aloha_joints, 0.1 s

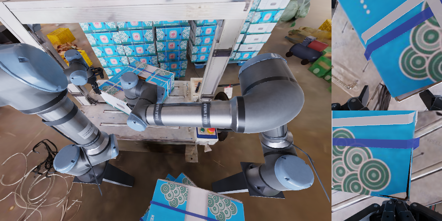R joints -12 -126 -74 -61 84 102, 312 239 143, 13 14 -98, -40 -90 -18, 0. L joints -63 -95 -118 -46 91 84, 519 588 145, 17 10 -98, -83 -53 -19, 88. Camera -115 3 757, 59 7 -80, 7 -100 -4
[-1.108, -1.651, -2.060, -0.803, 1.591, 1.459, 1.00, -0.203, -2.200, -1.284, -1.059, 1.473, 1.773, 0.00]

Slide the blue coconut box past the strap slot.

[-1.121, -1.672, -2.031, -0.811, 1.595, 1.440, 1.00, -0.226, -2.215, -1.253, -1.086, 1.479, 1.752, 0.00]
